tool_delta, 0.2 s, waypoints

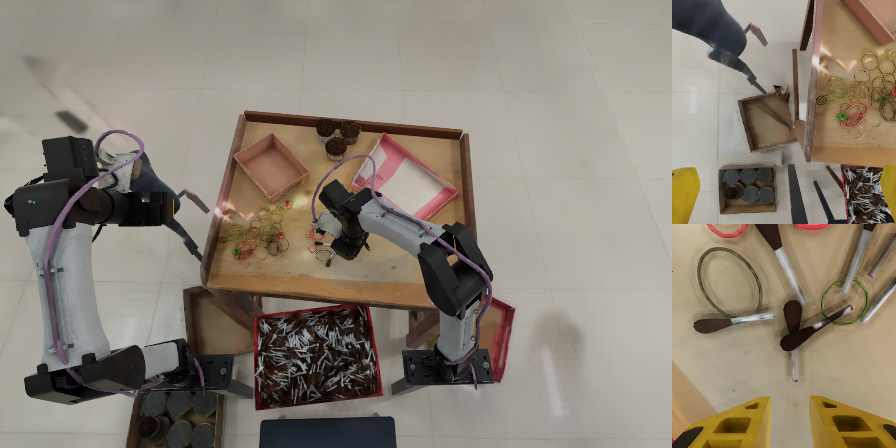R 50 917 400, -5 100 6, 49 -2 87, 19. L -374 664 371, 2 88 47, 100 -2 1, 94. Camera 970, 2 89 46, 100 -2 0

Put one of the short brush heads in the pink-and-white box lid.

R503504497499502499501 L500500500
